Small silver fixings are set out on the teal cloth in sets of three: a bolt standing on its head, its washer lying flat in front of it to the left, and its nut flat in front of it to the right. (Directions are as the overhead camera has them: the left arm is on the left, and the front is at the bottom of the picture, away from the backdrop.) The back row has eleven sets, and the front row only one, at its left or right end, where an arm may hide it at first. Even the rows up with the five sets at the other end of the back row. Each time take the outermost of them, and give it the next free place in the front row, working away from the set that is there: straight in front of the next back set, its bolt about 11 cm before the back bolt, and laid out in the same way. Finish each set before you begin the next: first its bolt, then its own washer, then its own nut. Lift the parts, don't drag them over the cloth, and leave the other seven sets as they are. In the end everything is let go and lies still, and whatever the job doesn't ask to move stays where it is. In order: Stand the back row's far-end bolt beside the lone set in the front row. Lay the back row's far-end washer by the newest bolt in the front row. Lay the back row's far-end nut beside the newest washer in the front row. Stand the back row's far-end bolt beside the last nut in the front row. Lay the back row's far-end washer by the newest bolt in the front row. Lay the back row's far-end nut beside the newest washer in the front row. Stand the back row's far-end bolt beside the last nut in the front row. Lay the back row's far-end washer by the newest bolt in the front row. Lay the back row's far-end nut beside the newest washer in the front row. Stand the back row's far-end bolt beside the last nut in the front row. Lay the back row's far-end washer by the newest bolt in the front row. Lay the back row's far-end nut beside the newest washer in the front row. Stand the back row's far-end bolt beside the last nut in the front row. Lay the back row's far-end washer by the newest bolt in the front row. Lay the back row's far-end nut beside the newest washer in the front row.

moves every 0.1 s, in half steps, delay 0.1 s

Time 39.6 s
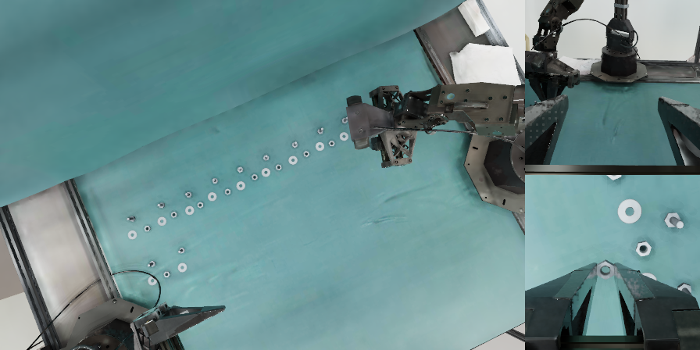C584 R555677288476597496486500599011 L493610212589496545545500410063

R360476406498492521490
R361476404498492521490
R363476403499492522490
R360474402499492523490
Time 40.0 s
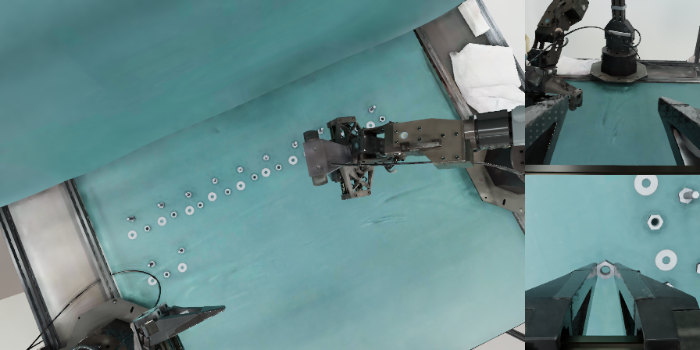C584 R533676272468595494483500598011 L493610212589496545545500410063

R360472402497492523490
R360470402497492523490
R361470403497492523490
R364470397495492522490
